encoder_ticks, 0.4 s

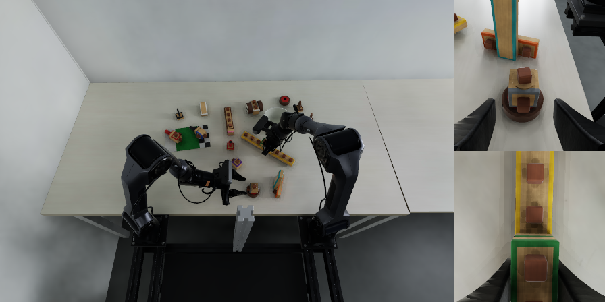R joints 21 113 -63 18 36 -52, 351 -150 37, 12 20 -97, 83 -56 -2, 31. L joints -44 110 -26 52 -53 -11, 155 -34 64, 1 -86 -50, -100 -1 0, 51. Camera -170 16 934, 48 1 -88, 2 -100 0
2284,3328,1327,2248,2461,1461,31,1546,3298,1750,2637,1441,1928,51

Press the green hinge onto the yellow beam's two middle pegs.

2286,3335,1336,2256,2436,1456,0,1546,3298,1750,2637,1441,1928,51
